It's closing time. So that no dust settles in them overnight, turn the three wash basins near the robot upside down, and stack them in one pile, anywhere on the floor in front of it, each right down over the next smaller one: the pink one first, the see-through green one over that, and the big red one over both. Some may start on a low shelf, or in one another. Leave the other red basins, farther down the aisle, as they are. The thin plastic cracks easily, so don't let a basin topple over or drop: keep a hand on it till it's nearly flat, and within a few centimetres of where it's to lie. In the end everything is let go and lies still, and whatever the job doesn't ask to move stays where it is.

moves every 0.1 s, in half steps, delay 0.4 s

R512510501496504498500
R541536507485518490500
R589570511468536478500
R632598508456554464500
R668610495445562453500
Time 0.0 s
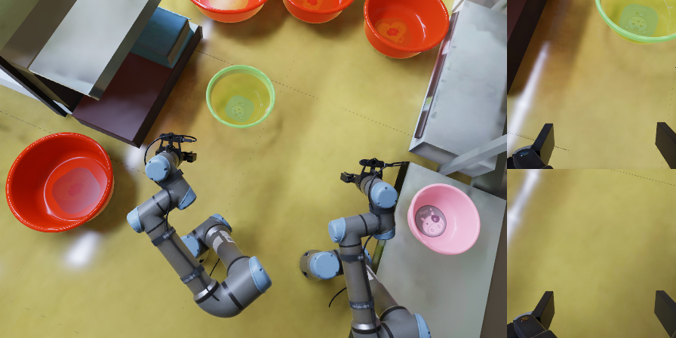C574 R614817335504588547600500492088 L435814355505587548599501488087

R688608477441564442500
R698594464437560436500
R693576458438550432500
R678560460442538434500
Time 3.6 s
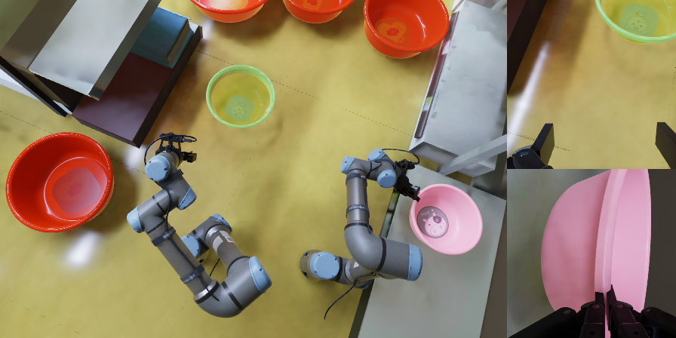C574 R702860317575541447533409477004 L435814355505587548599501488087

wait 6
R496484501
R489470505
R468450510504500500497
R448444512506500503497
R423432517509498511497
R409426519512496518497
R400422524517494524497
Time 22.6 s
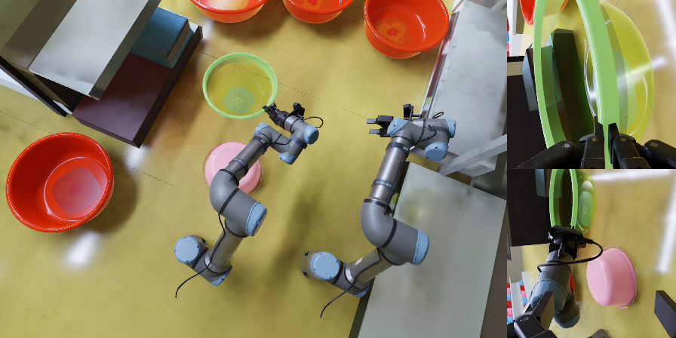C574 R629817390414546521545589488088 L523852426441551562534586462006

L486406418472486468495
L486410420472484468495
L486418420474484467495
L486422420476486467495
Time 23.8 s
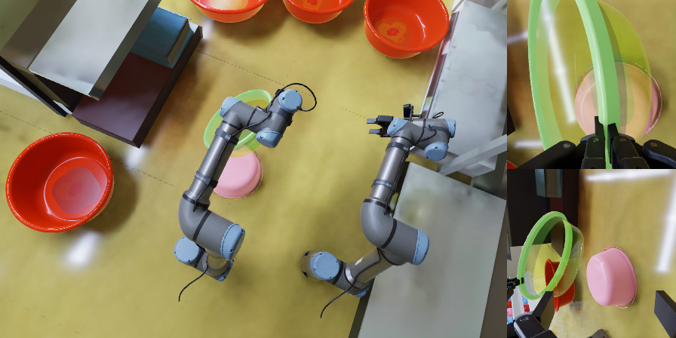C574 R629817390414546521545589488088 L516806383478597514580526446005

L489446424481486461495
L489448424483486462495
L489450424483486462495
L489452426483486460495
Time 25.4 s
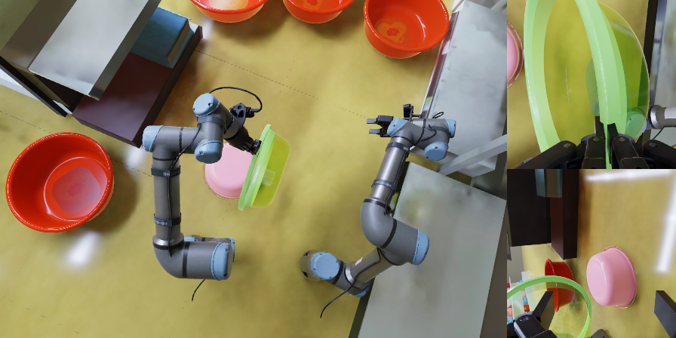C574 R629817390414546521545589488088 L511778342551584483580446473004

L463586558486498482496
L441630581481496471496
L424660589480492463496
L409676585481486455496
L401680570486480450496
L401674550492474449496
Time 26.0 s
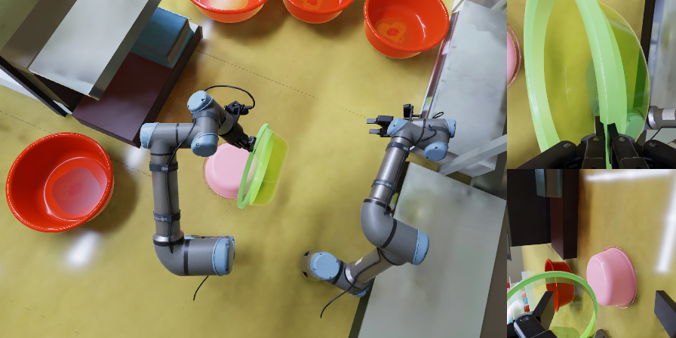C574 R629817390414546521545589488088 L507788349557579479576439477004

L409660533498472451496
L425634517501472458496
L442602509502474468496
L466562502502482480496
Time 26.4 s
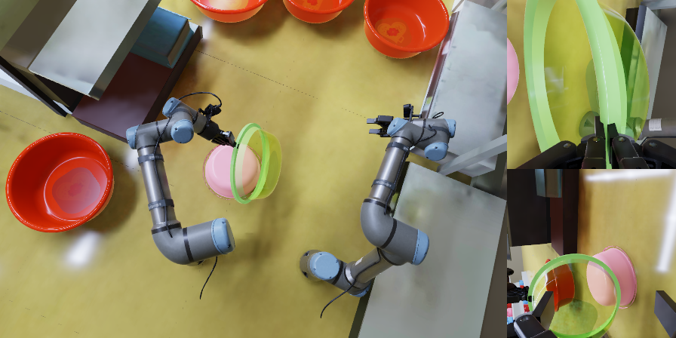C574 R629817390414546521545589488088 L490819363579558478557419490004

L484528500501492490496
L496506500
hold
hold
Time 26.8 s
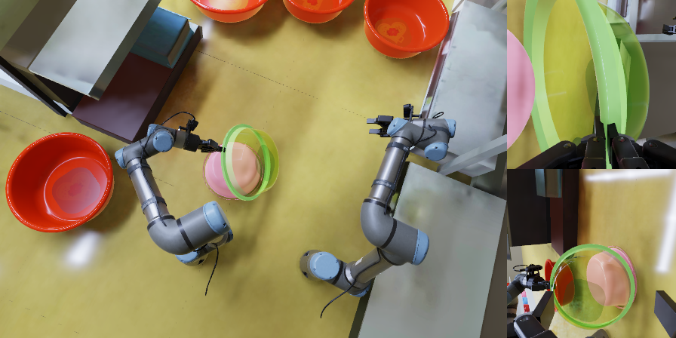C574 R629817390414546521545589488088 L478842367593537493536407498004

hold
hold
L473540507
L413626515
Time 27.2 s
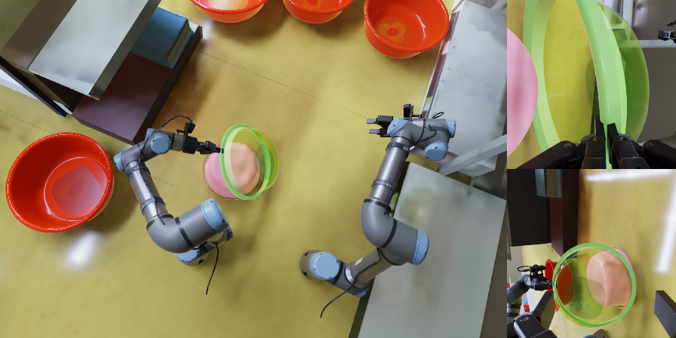C574 R629817390414546521545589488088 L476844366594534495534406498004

L364702511
L377690497
L437602490
L485530494500500502494
L500500500500500502493
L500500500500500502493
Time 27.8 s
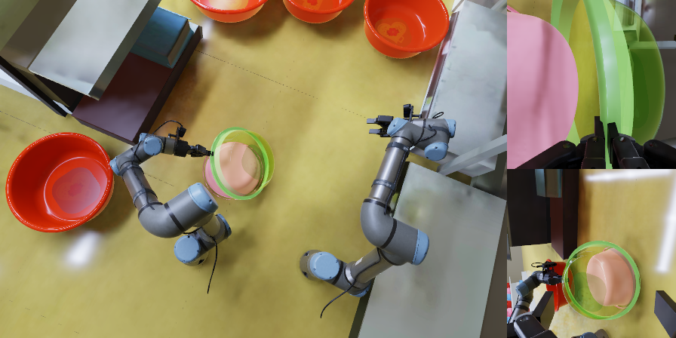C574 R629817390414546521545589488088 L461866369594534495534406498005

hold
L492518501
L475564505
L453622508501500504493
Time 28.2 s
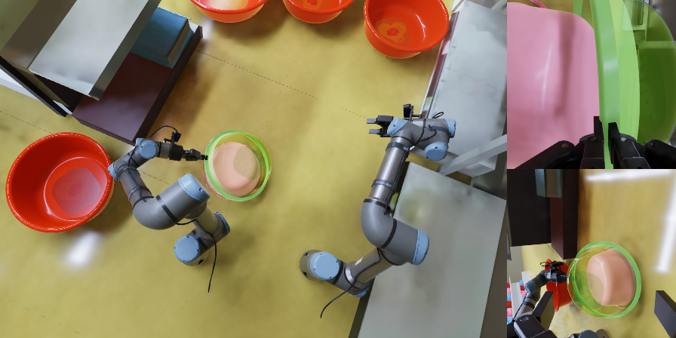C574 R629817390414546521545589488088 L456875368594534495534406498006

L445658503
L450654498499500506492
L468612494
L484554496
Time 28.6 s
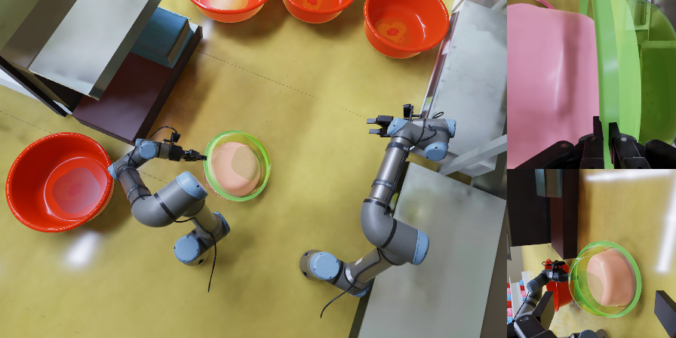C574 R629817390414546521545589488088 L453881368594535495535406498007

L496514498
hold
hold
hold
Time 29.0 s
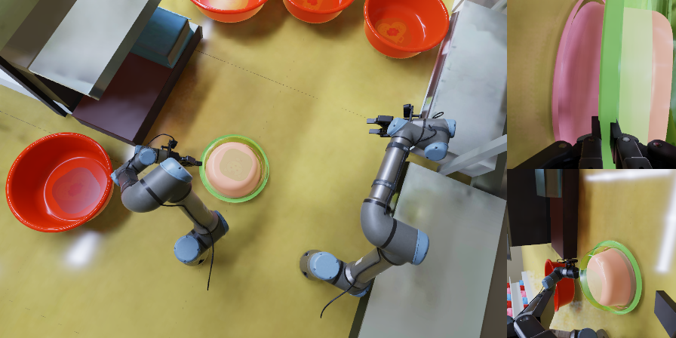C574 R629817390414546521545589488088 L445905368593537495537407498010

L500508500
L498514500
L498518500502500502490
L498518498
L498518498
L496518500
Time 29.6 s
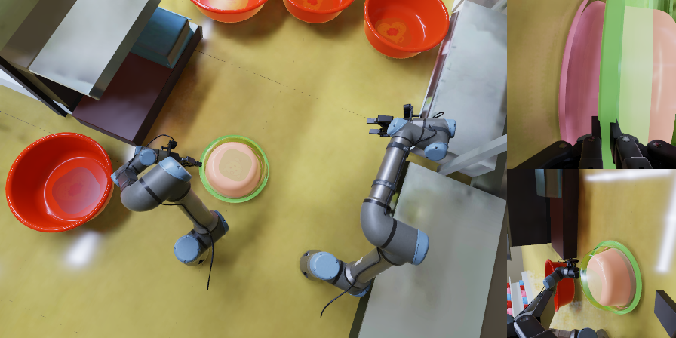C574 R629817390414546521545589488088 L445907368593537495537407498010

L496514500500500502514
L494508501500500502513
L488502500500500502513
L482498502500500500507
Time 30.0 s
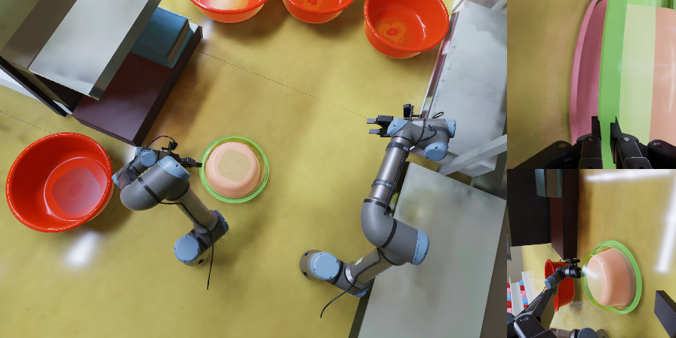C574 R629817390414546521545589488088 L444910368592538495538408498010

L474498501
L469498502
L478500501
L471486502
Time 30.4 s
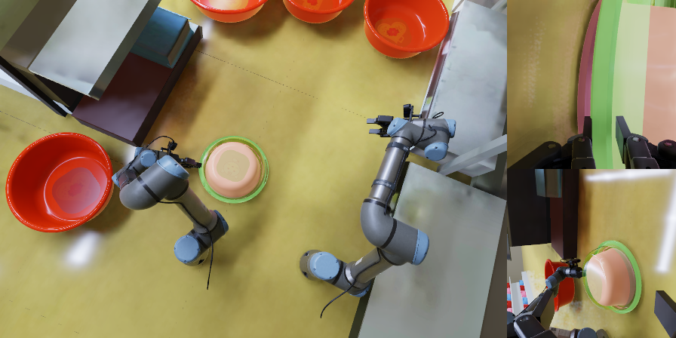C574 R629817390414546521545589488088 L443911368592539495539408498023

L459472503
L451436504500500500540
L457410503500500500540
L456398484500492500540
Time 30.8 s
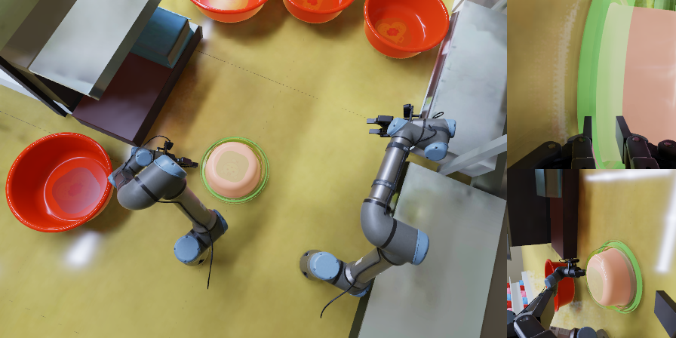C574 R629817390414546521545589488088 L438910368592539495539408498023

L446406467500484500540
L434418447502472502537
L428424445501470504524
L423430440499466506512
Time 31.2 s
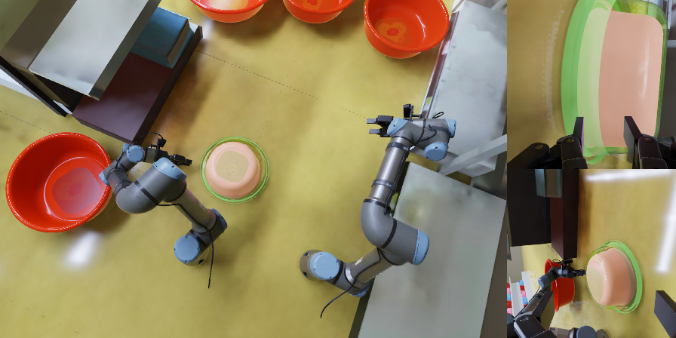C574 R629817390414546521545589488088 L431899368592539495539408498044

L421432440497464506500
L421432438497462506500
L423432440499464508500
L423432440497464510500
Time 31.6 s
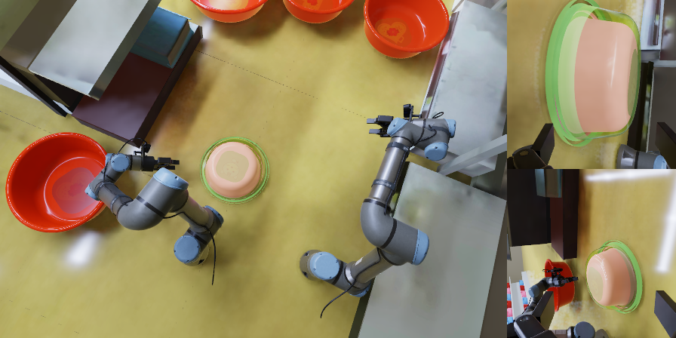C574 R629817390414546521545589488088 L419884360591540510540408504087

L421434440497464510500
L419434437495462507500
L419434437495464507500
L419434437495462509500
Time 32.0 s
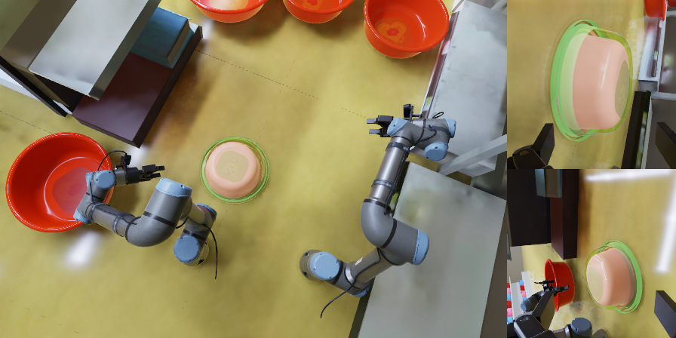C574 R629817390414546521545589488088 L404871349585544530541410515087

L419434439495462509500
L419436437495462509500
L419434437493464507500
L419436437493464507500
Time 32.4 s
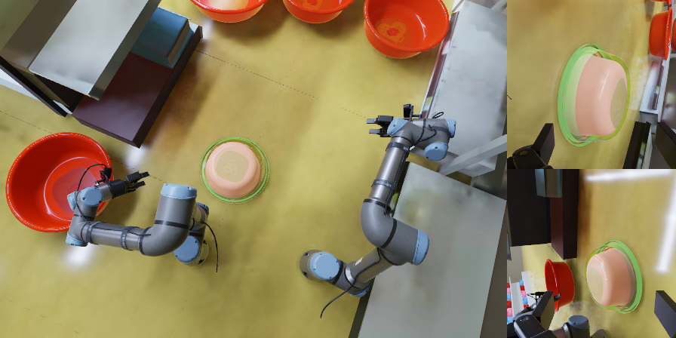C574 R629817390414546521545589488088 L390859338573549547541413527087

L417434437491462505500
L417436437491462507500
L417436437491462505500
L434448449493470505500
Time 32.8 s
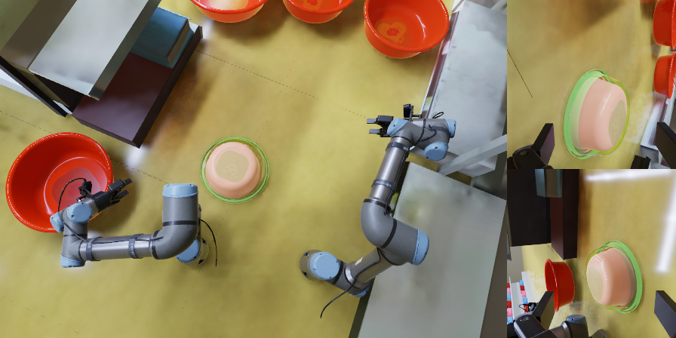C574 R629817390414546521545589488088 L373846325556555562537417541087

L447458459496476503500
L474478481498488502500
L489490491500494500500
hold
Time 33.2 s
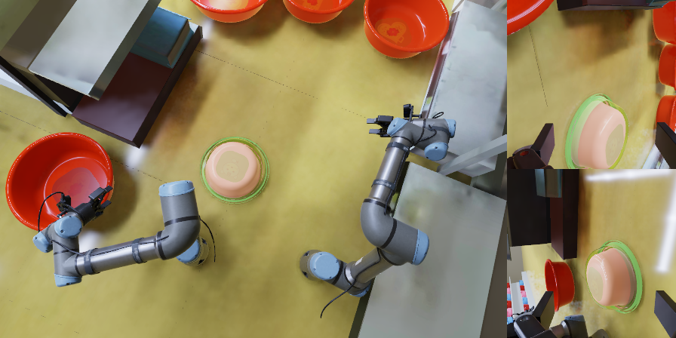C574 R629817390414546521545589488088 L360836315541560569530420552087

hold
hold
hold
L480504496500496500500
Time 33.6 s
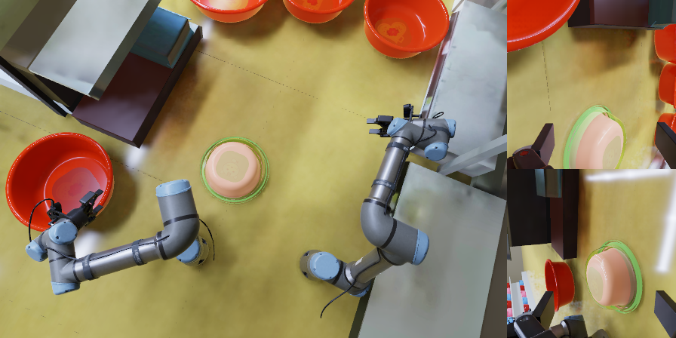C574 R629817390414546521545589488088 L355833311535561571526421555087

L432518477504488499500
L367542449510478497500
L311570414517468496500
L282596386521460495500
L277620361523456495500
L293636351523456495500
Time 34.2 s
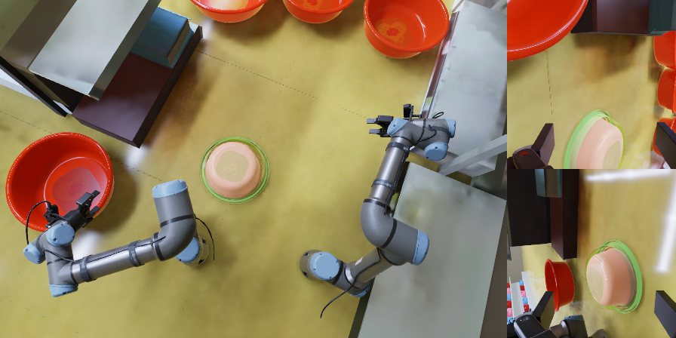C574 R629817390414546521545589488088 L348834309531560574524420555087

L327638355519460496500
L370620379514468498500
L422582418510480499500
L467538462504492500500
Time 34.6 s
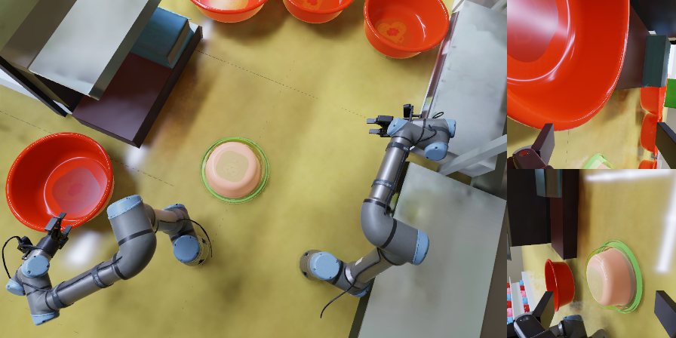C574 R629817390414546521545589488088 L306855284510547588506412547087

L491510489
hold
hold
hold
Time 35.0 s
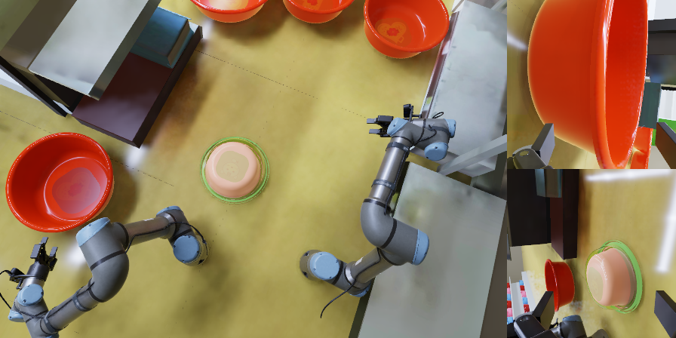C574 R629817390414546521545589488088 L289871268498541591499409541087

L495510524500498500500
L489530571500494500500
L489544618500490500500
L494538610500492500500
L499518560
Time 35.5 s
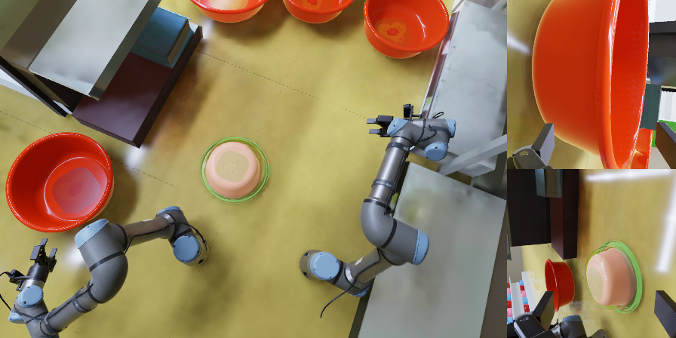C574 R629817390414546521545589488088 L288872268497541591499409541087

L500504516
hold
hold
hold
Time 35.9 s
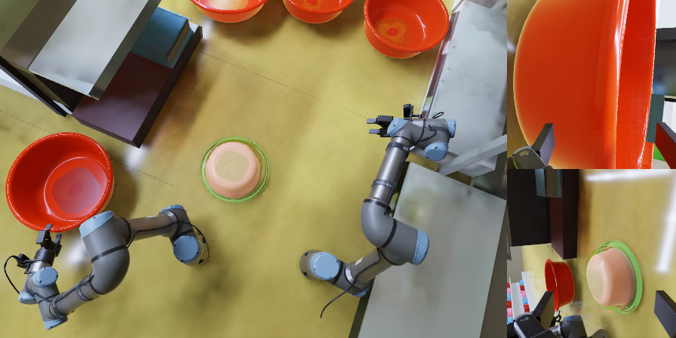C574 R629817390414546521545589488088 L287879284493541591497409541087

hold
L500500500502500500460
L500500500502500500460
L498500500500500500460
L498502500500500498460
L500502500500500500460
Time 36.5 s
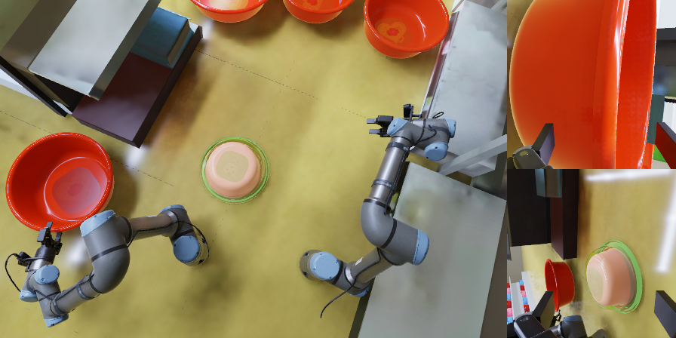C574 R629817390414546521545589488088 L287879286493541591497409541086

L500500502500500500460
L500500500500500500472
L500498500500500500487
L500498500500500500491
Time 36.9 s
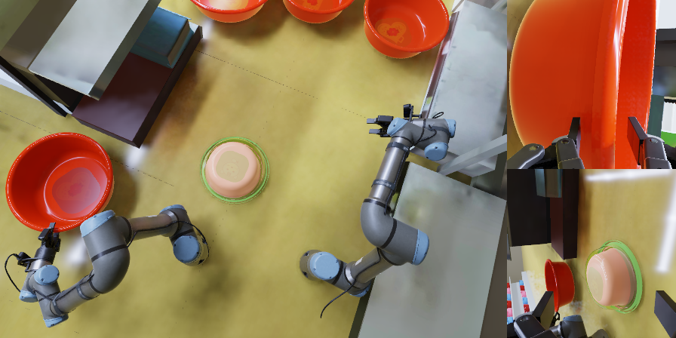C574 R629817390414546521545589488088 L286879285493541591497409541036

L500500500500500500492
L500498500500500500492
L500498500500500500492
hold
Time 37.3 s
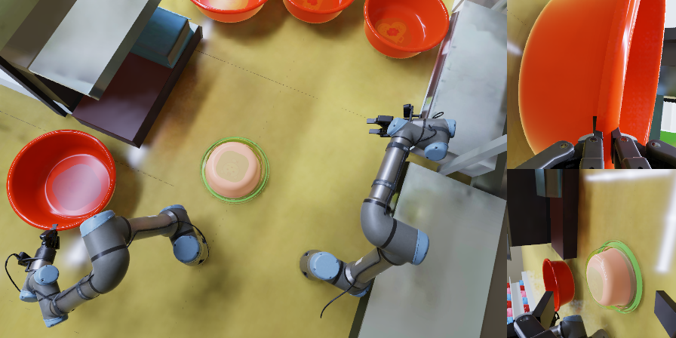C574 R629817390414546521545589488088 L287879286493541591497409540008

hold
hold
hold
hold
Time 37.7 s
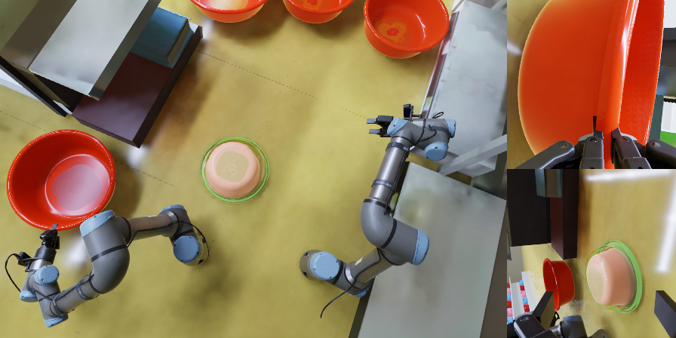C574 R629817390414546521545589488088 L287879286493541591497409540008

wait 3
L500486500
L500470500
L500440500
L500424500
L500400500
L498388500496500501492
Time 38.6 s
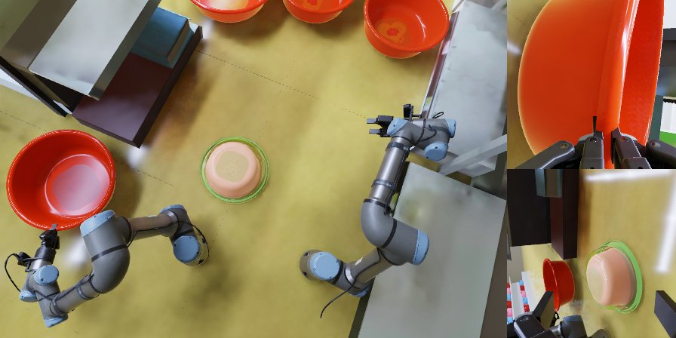C574 R629817390414546521545589488088 L287877286493541591496409540008

L498380498486500500492
L500384498474500499492
L506406501464500496492
L510426501460500497492
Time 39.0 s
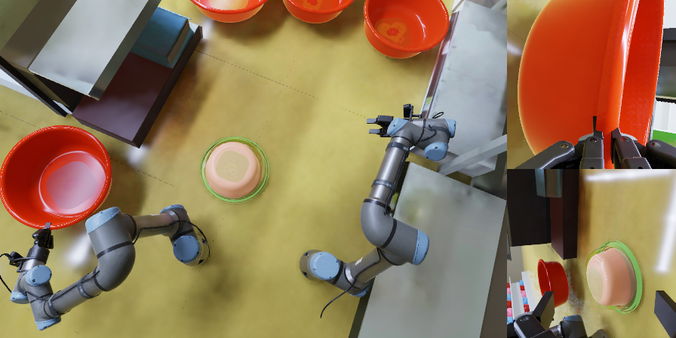C574 R629817390414546521545589488088 L287863286493541591497409541008

L529434508456500497492
L547430512456500497492
L572424519458500497492
L582424520462500497492
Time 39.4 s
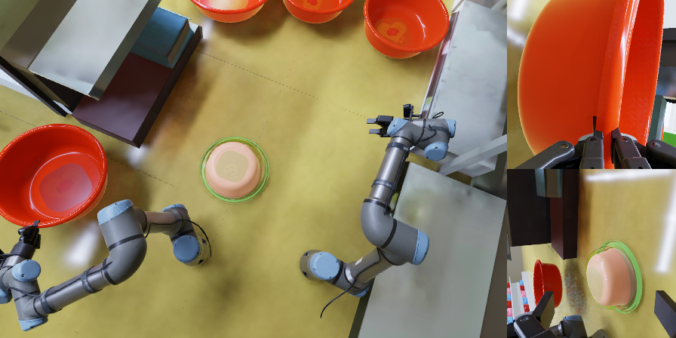C574 R629817390414546521545589488088 L287843285494555583496417555008

L592424526466504498492
L592426526468506498493
L594426526468510498493
L594428526468512500495
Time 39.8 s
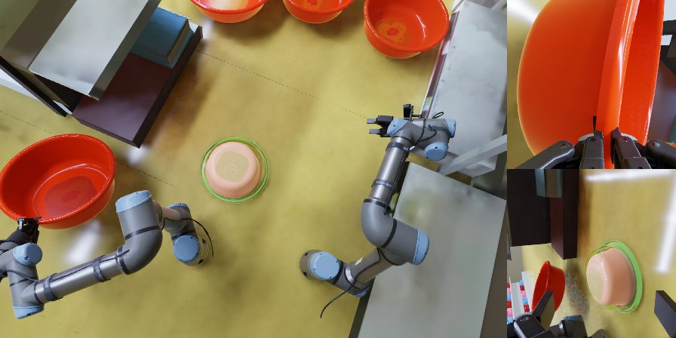C574 R629817390414546521545589488088 L297831288495576565494434575007

L596430526468520500495
L596430526468524502495
L596432524468526502495
L594434526467526504496
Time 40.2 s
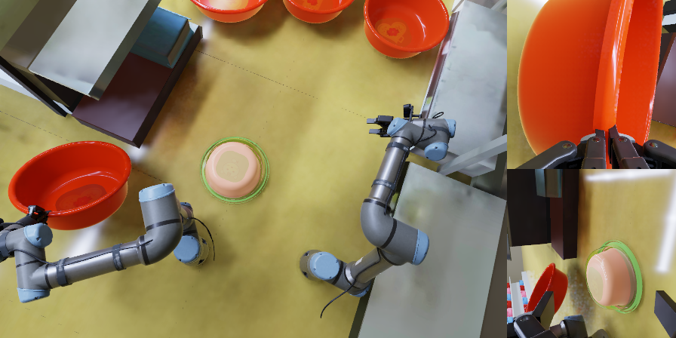C574 R629817390414546521545589488088 L314817292499587549497451587004

L594436524467528504496
L592436524467528506496
L592436524469528508496
L590436525468528510496
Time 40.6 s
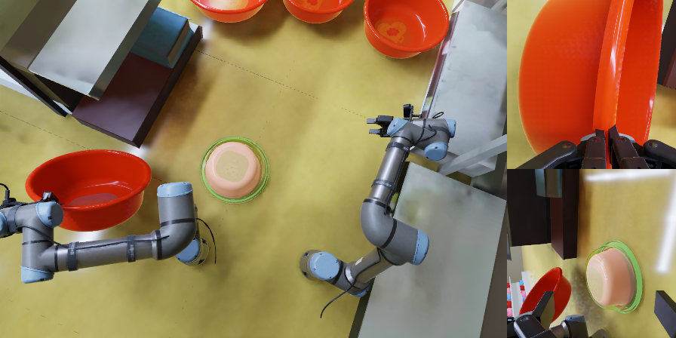C574 R629817390414546521545589488088 L331805297504595529511470595004

L590438525468528510496
L590438523468528512496
L590440523470526514496
L588438523470526516496
